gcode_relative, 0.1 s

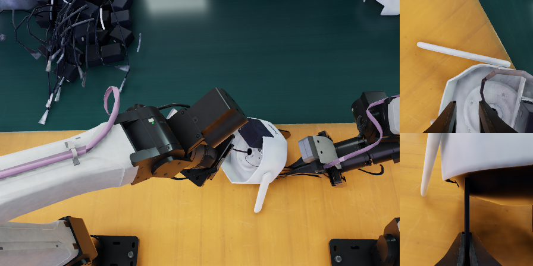R 164 -125 41, -15 89 -44, 99 17 1, 3. L 181 20 113, 27 -26 -93, 74 -56 38, 19. Camera -12 -15 690, 37 11 -92, 2 -99 -11

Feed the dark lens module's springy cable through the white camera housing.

T1 G91 G1 X0.0 Y0.0 Z0.0 A0.0 B0.0 C0.0 S0.0
T2 G91 G1 X-4.4 Y3.1 Z8.9 A0.2 B0.1 C-0.2 S19.4
